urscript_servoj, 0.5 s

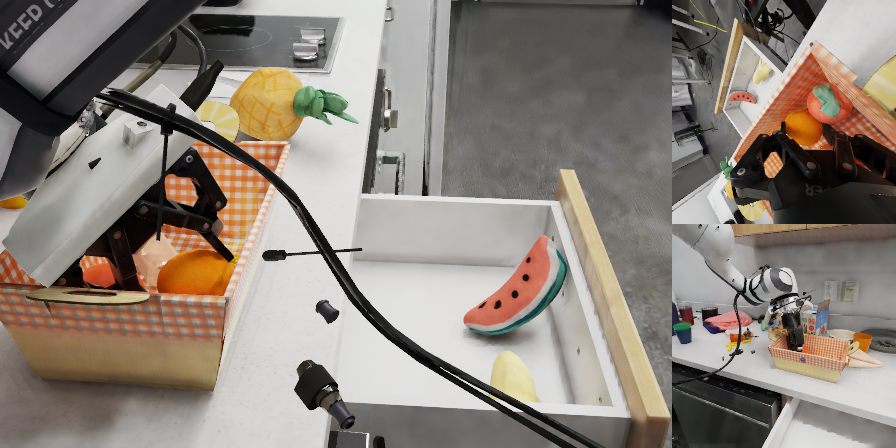R joints 24 40 -26 -89 -10 105 39, 610 -66 246, -32 -44 -84, 46 70 -55, 62. Camera 299 403 607, 32 -81 -49, -93 -37 0
servoj([0.4262, 0.6899, -0.4581, -1.5494, -0.1760, 1.8240, 0.6818])
rq_move(74)

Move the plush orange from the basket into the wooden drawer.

servoj([0.4269, 0.6794, -0.4622, -1.5707, -0.1785, 1.8590, 0.6914])
rq_move(224)
